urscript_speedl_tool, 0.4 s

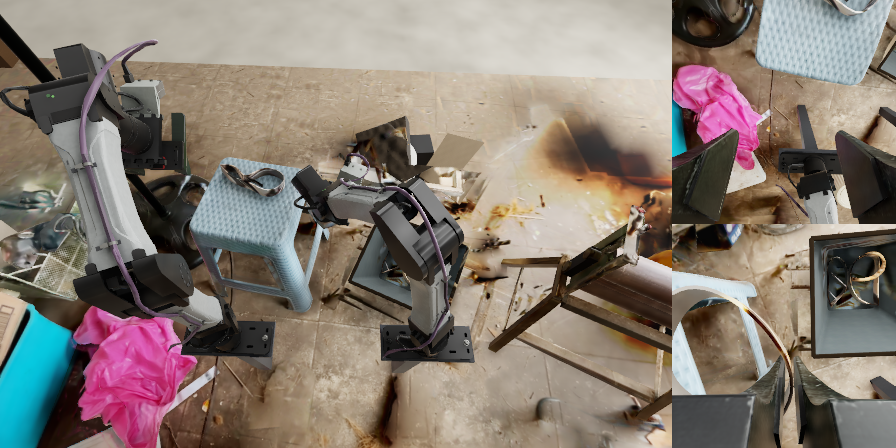R 13 824 485, 29 74 60, 89 2 -46, 8. L -340 541 418, 0 89 46, 100 0 -1, 87. Camera 844, -1 88 48, 100 1 0

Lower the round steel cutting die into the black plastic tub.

speedl(in_tool([-0.025, 0.079, 0.076, -0.22, -0.01, 0.21]), a=5) # right
rq_move(255) # right
speedl(in_tool([0.000, 0.000, 0.000, 0.00, 0.00, 0.00]), a=5) # left
rq_move(0) # left
